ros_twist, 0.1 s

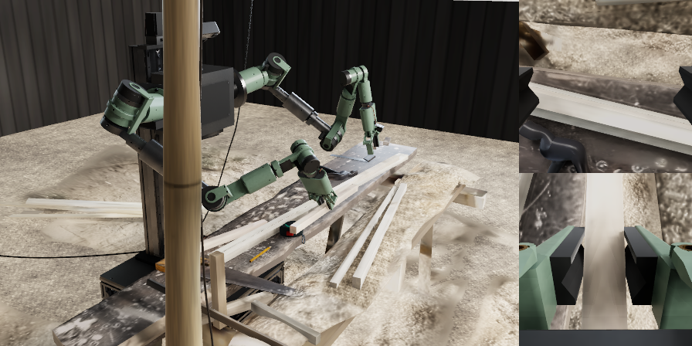R 459 105 86, 2 60 -80, 100 3 5, 23. L 462 528 176, 19 10 -98, 13 -99 -8, 75. Camera 1229 -1488 845, -52 78 -34, 83 55 0

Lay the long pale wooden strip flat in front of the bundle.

right_twist: {linear: {x: 0.242, y: -0.272, z: -0.057}, angular: {x: 0.02, y: 0.13, z: 0.00}}
right_gripper: {position: 0.000}
left_twist: {linear: {x: 0.000, y: 0.000, z: 0.000}, angular: {x: 0.00, y: 0.00, z: 0.00}}
left_gripper: {position: 0.075}
